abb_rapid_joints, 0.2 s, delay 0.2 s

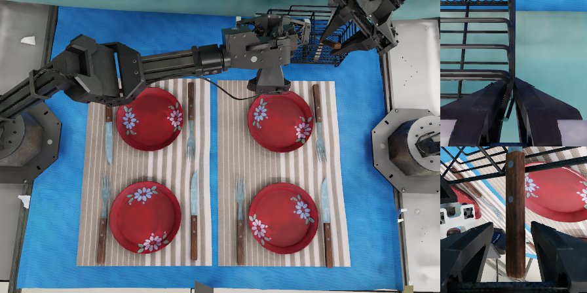R joints -64 -11 37 42 67 36, 196 -229 173, -22 57 -79, -52 -75 -41, 32. L joints 13 55 -53 45 78 97, 269 -106 125, 71 -3 -70, 1 100 -3, 2. Camera -167 14 799, 21 -3 -98, 2 -100 3
T_ROB_R: MoveAbsJ [-64.4,-11.0,36.8,42.1,66.9,35.8], vmax, fine, tool0;
T_ROB_R: g_MoveTo 32.3;
T_ROB_L: MoveAbsJ [12.5,55.0,-52.9,44.8,77.6,96.9], vmax, fine, tool0;
T_ROB_L: g_MoveTo 1.9;

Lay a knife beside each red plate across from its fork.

T_ROB_R: MoveAbsJ [-64.2,-11.1,37.2,42.2,66.9,35.8], vmax, fine, tool0;
T_ROB_R: g_MoveTo 0.0;
T_ROB_L: g_MoveTo 0.0;
